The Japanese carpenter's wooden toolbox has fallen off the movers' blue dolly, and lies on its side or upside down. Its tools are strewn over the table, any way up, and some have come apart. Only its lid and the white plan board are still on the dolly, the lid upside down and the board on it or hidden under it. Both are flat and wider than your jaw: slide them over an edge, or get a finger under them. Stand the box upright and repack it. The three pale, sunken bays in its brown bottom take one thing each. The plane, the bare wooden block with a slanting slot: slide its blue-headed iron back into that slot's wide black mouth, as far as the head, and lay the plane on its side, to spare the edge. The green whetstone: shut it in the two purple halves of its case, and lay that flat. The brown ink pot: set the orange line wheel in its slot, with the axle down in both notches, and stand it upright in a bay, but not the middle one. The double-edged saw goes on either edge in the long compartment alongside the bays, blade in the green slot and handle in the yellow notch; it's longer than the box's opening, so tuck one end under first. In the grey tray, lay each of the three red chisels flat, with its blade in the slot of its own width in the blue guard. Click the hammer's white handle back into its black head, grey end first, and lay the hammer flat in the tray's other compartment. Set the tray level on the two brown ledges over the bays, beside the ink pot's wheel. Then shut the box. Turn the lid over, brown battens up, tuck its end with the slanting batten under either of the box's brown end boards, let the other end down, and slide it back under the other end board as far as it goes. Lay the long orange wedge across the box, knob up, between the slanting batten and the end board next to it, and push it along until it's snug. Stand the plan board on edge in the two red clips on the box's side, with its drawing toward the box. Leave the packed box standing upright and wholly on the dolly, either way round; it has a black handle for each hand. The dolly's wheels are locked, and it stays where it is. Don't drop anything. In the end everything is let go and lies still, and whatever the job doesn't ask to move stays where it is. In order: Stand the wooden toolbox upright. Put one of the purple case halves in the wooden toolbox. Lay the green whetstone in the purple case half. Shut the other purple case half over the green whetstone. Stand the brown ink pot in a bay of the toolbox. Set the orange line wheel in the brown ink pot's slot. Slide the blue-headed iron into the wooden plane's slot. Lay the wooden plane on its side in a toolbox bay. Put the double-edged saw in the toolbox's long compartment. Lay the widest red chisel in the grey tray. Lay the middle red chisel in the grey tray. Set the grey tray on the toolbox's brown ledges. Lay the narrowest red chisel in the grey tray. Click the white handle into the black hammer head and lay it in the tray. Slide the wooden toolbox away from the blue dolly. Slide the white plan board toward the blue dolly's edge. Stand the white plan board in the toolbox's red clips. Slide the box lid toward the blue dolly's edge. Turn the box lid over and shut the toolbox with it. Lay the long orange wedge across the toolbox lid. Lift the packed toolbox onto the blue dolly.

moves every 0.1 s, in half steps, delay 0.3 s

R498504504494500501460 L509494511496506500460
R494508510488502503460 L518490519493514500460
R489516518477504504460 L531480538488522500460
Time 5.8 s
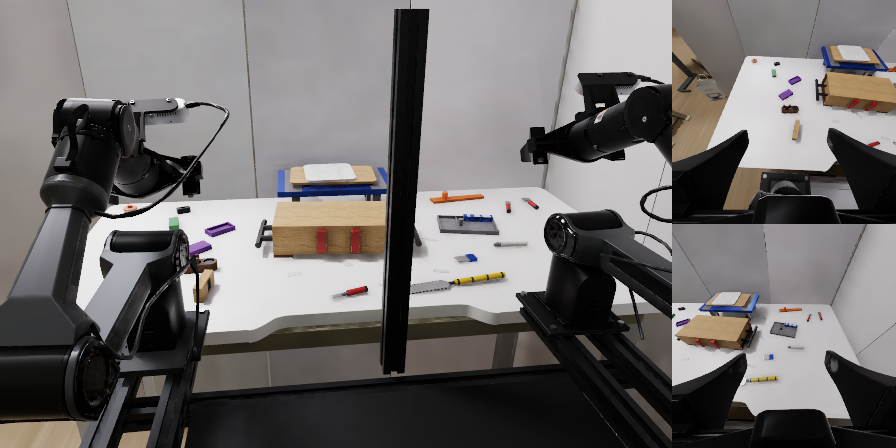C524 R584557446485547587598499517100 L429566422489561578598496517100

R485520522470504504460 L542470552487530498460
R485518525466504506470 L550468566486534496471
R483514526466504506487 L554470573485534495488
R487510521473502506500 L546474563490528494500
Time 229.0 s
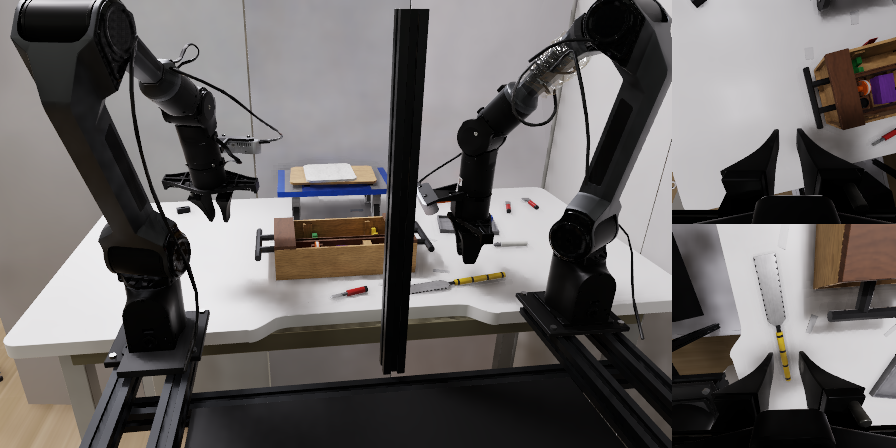C524 R555609452500600501491499600031 L442591458503594534599501489022

R496500500501488497500 L480504489
R496500500501488497500 L481504490
R493500500501486497500 L481504490499500498500
R495500499500486496500 L482506489
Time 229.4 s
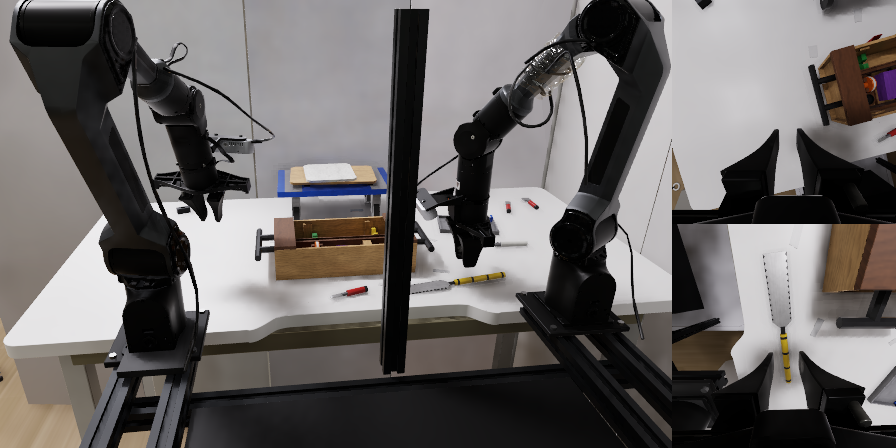C524 R554610451502600500485501599031 L439591458503594535599502487022

R497500502501490497500 L488506491
R496498505501494497500 L493508492
R497496506 L497506495
R497496506 L497506495
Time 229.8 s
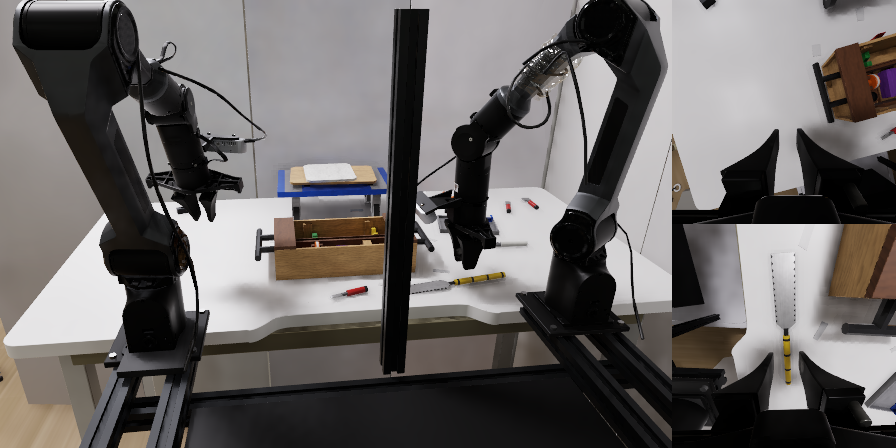C524 R554611450503600499480502598031 L437590457503594535599502486022

R497496506 L497508495
R499496503 L497506495
L498506497
L499504498
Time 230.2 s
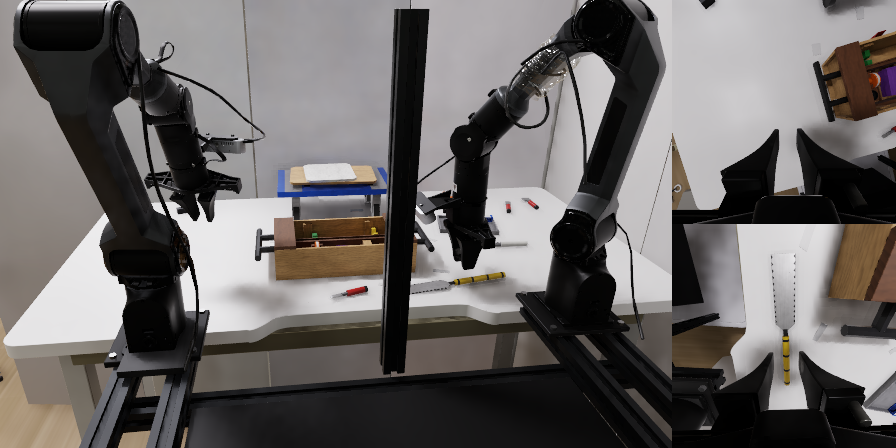C524 R553611450503600499479501598031 L436590457504594535599501486022

hold
hold
hold
hold
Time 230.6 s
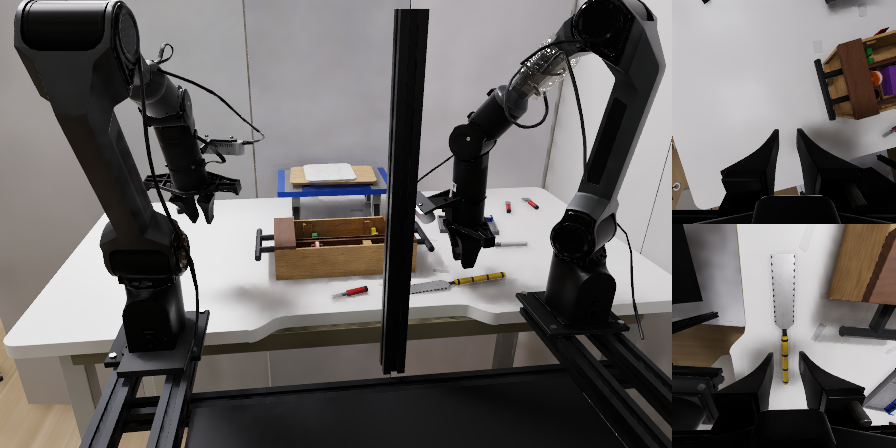C524 R553611451504600499478501598031 L436591456504594534599501487022

R500516500
R502530499499500503500
R503536498
R503528498
R505526497
R505524497
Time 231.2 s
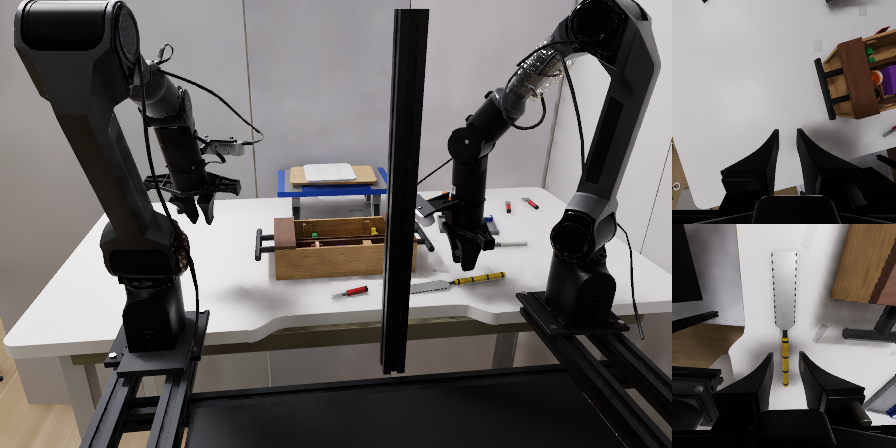C524 R553613451504600499477502597031 L436591456504594534599501487022

R507526496
R507524496
R507524496
R505524497
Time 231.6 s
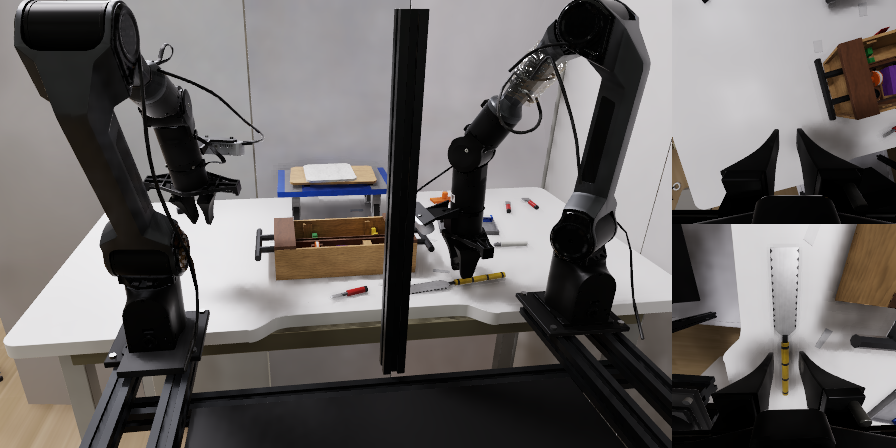C524 R553616451503600499476502597031 L436591456504594534599501487022

R507520496
R507514496
R507510496
R507508496
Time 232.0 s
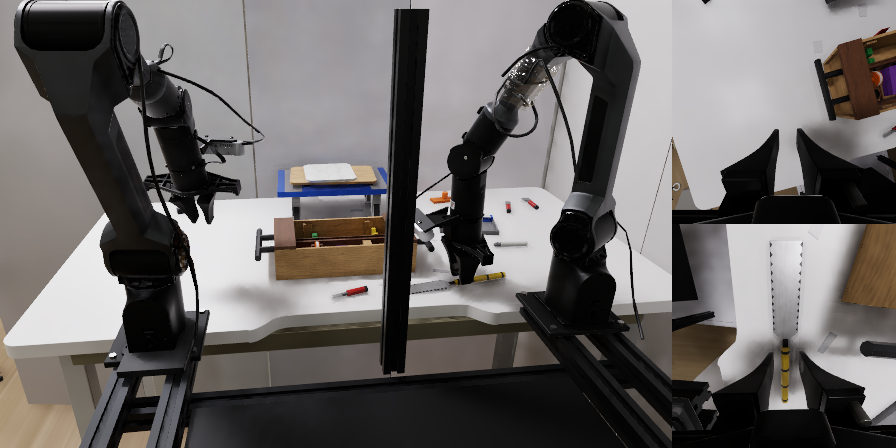C524 R553619451503600499475502597031 L436591456504594534599501487022

R507506496
R507506496
R505504497
R503502498
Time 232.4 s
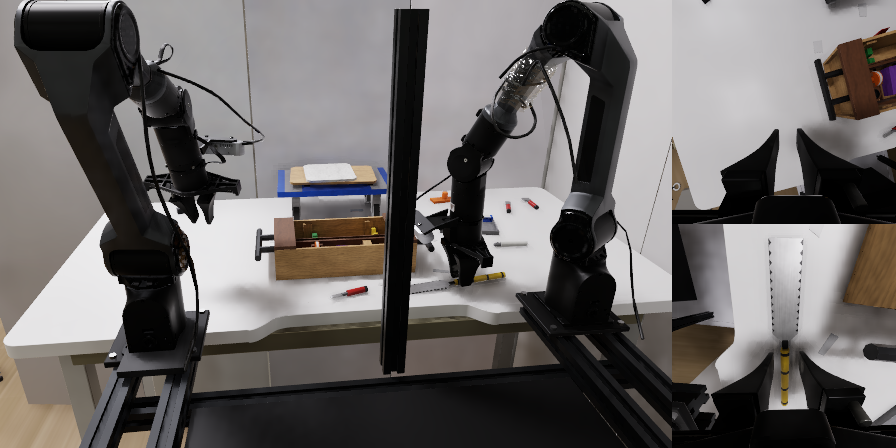C524 R553620451503600499476502597031 L436591456504594534599501487022

hold
hold
R500500500501502502469
R500500500500502500469
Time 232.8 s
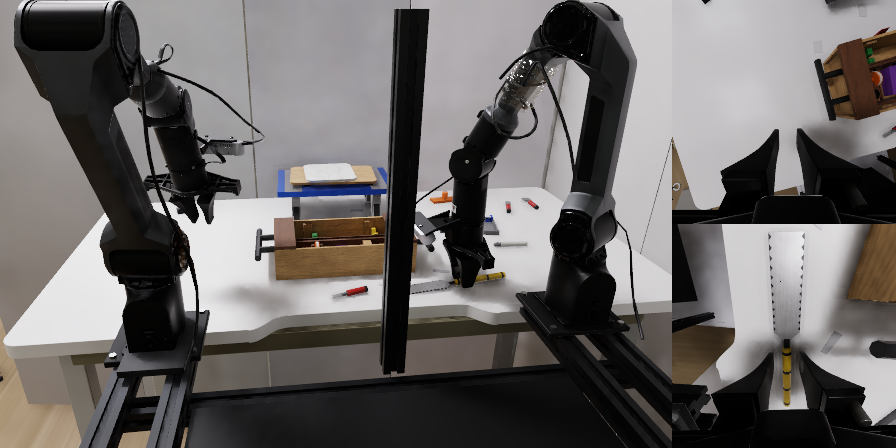C524 R554620450503600499477502597031 L436591456504594534599501487022

R500500500500500500484
R500500500500500500490
R500500500500500500490
R500500500500500500490
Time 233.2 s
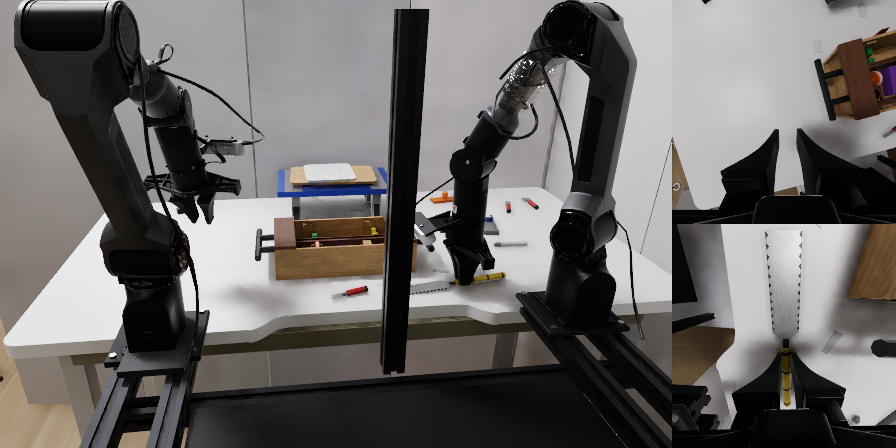C524 R554621450503600499478502597010 L436591456504594534599501487022

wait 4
R497478499 L509496504499504498495
R496458498 L517494506500506496495
R490432503504498502490 L527490510500508493500
R482416513505496504490 L533486513499508491500
R479428512505496504490 L529486511500508493500
R477426511506494506490 L530486508498508492500
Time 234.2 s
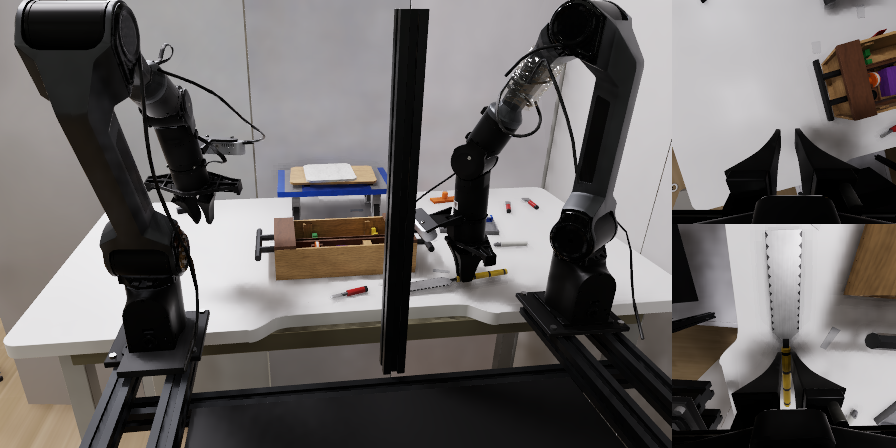C524 R555617450504600499478501598010 L437591456505594534599499487017

R475420512507494508490 L532486507497510490500
R471410514508492507490 L535484508497510490500
R478434510506494506490 L526488506498508492500
R480432509507494508490 L528488505498508492500
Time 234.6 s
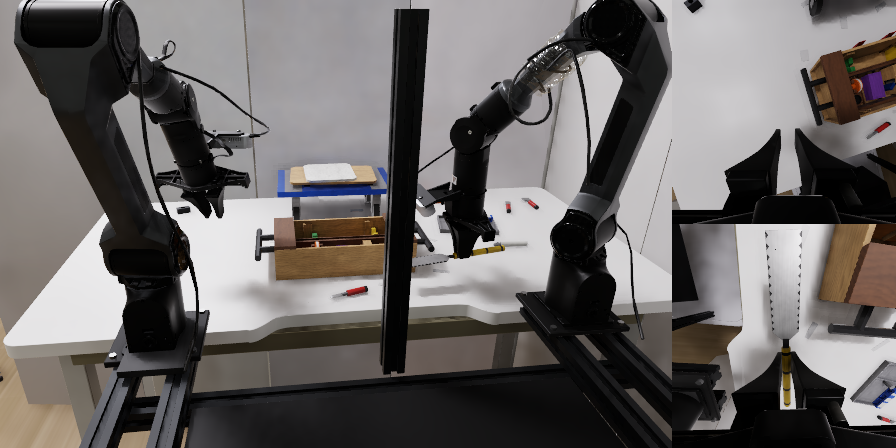C524 R552606453502600503476498597010 L442589458511593535599495484017

R479424512509494508490 L531488505498510492500
R475410517513492511490 L536484507497510490500
R481432511509494508490 L528488505498508492500
R472448528518490511490 L531486505498508492500
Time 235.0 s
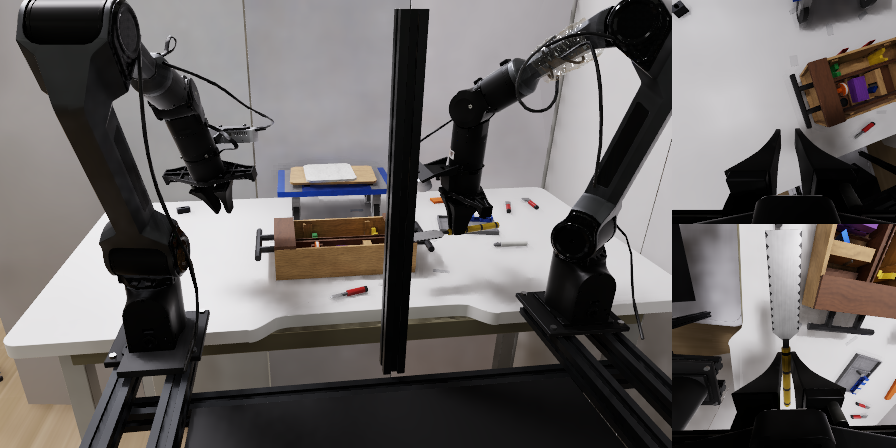C524 R549595455499600507473493596010 L446587460516592534598490481017

R462456545526486513490 L539484507497510490500
R460460551526486513490 L536484507497510490500
R451468563531484517490 L539484507498512489500
R444480572533482518490 L542482508497512488500
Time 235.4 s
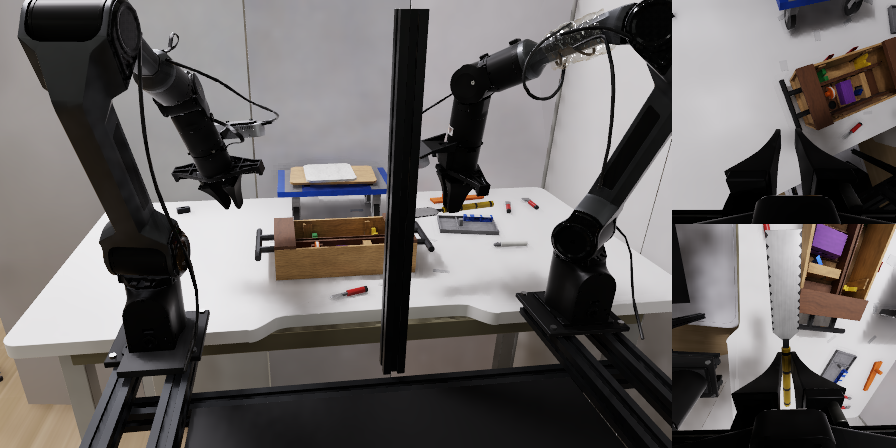C524 R546586458495599513471486595010 L450586462522592534596485478017

R451488563530486515490 L538484506498512489500
R445488564530482515490 L541482506497512488500
R440488567532480516490 L544480509497512488500
R450490554527484514490 L538484506498512489500
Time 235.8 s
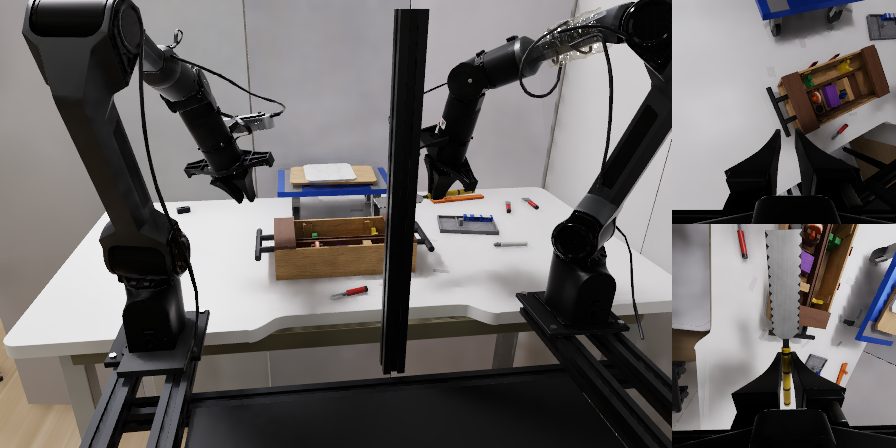C524 R540584467486595527465470589010 L456584464528590533594479474017

R443488554528480516490 L541482506498512489500
R437488555531476517490 L546480508499514487500
R427488554533472520490 L554476510498514485500
R422486550534468522490 L557474511497514483500
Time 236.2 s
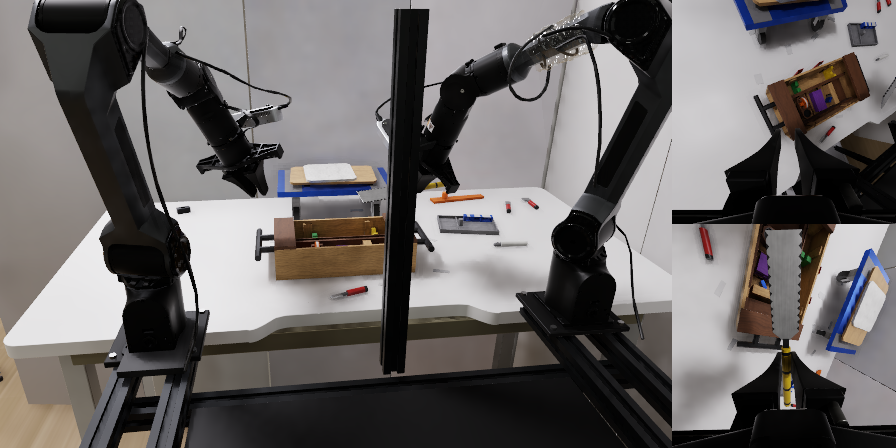C524 R532583476476589539460454579010 L461581466535588531592474471017

R422482541534466522490 L558474513497516483500
R421480532532466523490 L557474511499516482500
R421480520530466524490 L559474510499516482500
R428480512527466523490 L555476507499516482500
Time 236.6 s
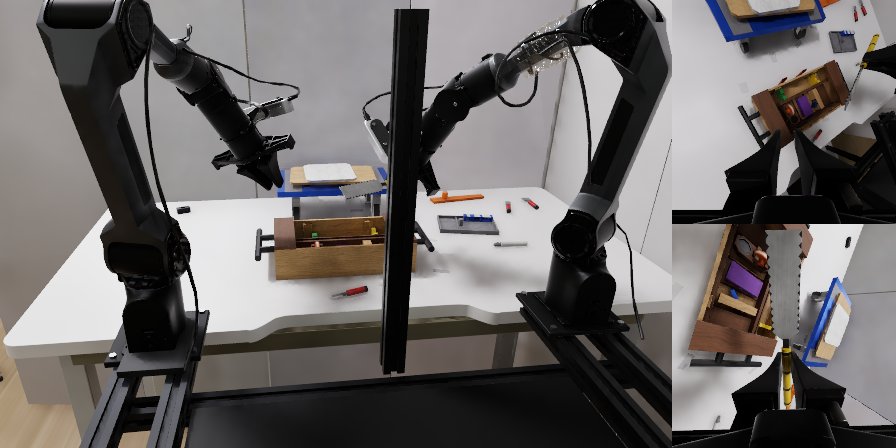C524 R521583484461578548455438564010 L469578469544585529588466466017

R446482506520474518490 L541480504497512488500
R454482501516478516490 L536482502498512489500
R460484498512482514490 L533482502499512491500
R463486496511482515490 L532484500499512491500
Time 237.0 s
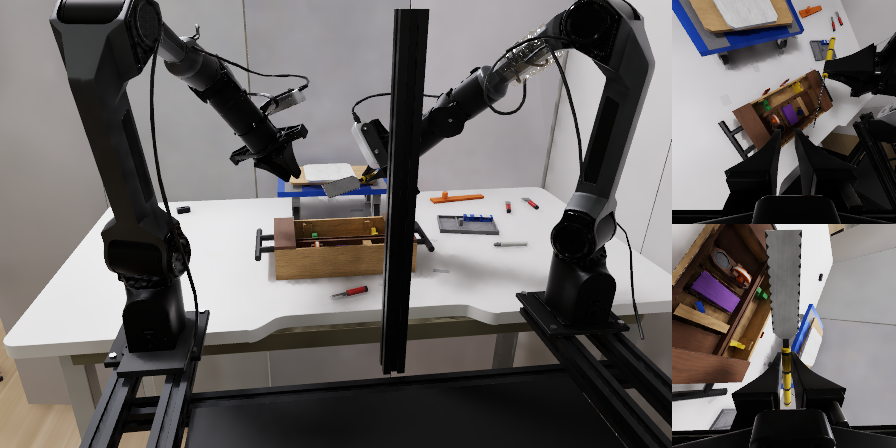C524 R510582487444566550453425545010 L477576472553581527583459462017

R468486497510484513490 L530484499500510493500
R478488499508490509490 L521488497499508494500
R480488498505492509490 L519488496500508496500
R480488498505492509490 L519488496500508496500
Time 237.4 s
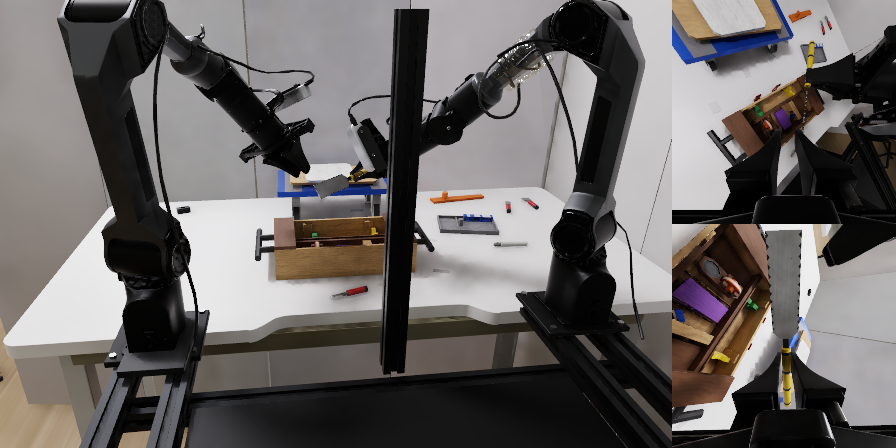C524 R504581486434559548453419535010 L481574473557578525580455459017

R477488497506490510490 L521488497499510494500
R476488495506490510490 L523488496499510494500
R479488496505492509490 L520488495499508494500
R487488498504494507490 L516490495500508496500
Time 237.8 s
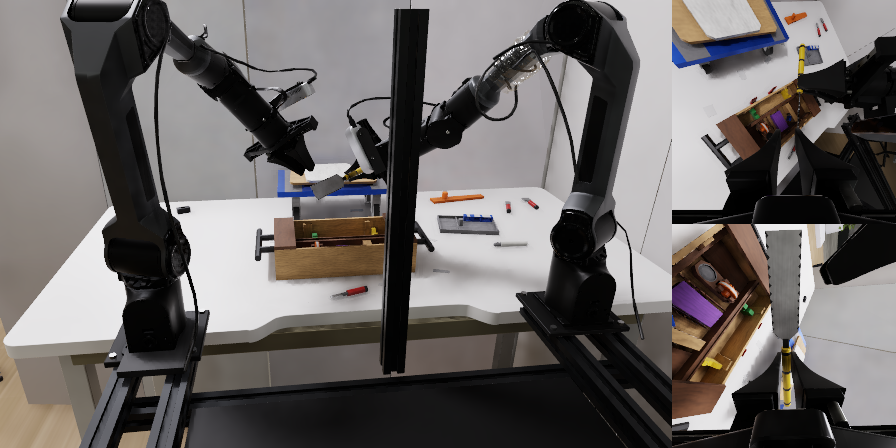C524 R501580486430555546454417531010 L483573474559577524578453459017

R490490499503496505490 L512490493501508497500
R493490500 L509492492499508498500
R494490501 L509492492499506498500
R496490500 L509492492499506498500
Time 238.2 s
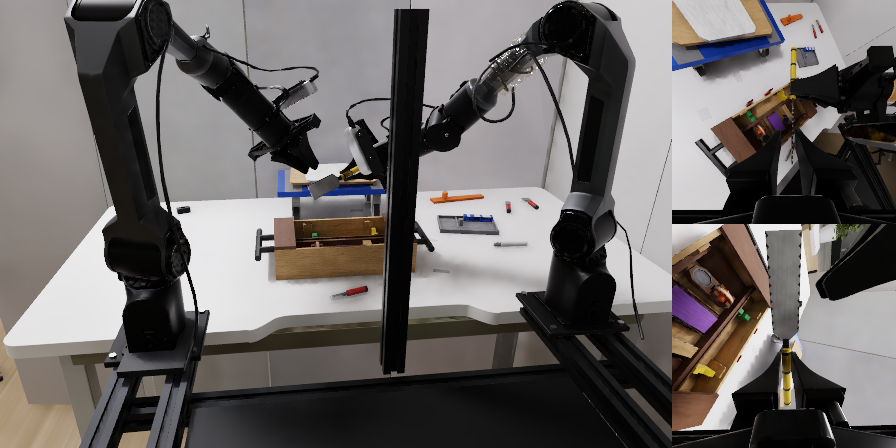C524 R499580485427552544455415527010 L485573474561576524577452458017

R496490500 L506494494
R497492502 L504496495
R497494502
R498494501
